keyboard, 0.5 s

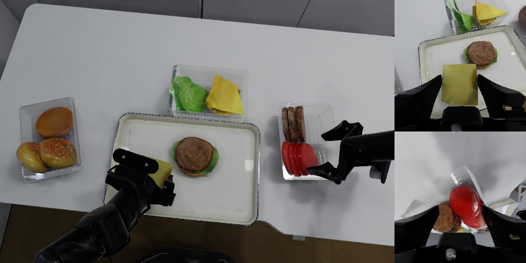R 303 692 183, -47 87 13, -50 -14 -86, 96. L -97 675 130, 18 82 55, 95 0 -32, 79. Camera 759, 1 95 33, 100 -1 0

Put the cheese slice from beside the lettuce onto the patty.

R> a1 f1 w1 x1 L> d52 r2 w35 e5 x4
